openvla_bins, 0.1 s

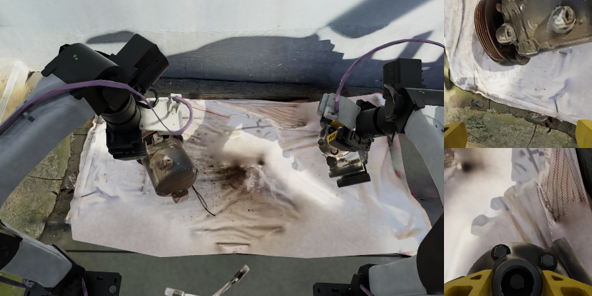R 251 -37 784, -42 10 90, 33 -91 26, 30. L -174 -33 692, -6 23 97, 13 97 -22, 68. Camera 822, 0 -48 -88

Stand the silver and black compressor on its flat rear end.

135 129 127 130 120 135 0 134 132 130 127 129 142 185
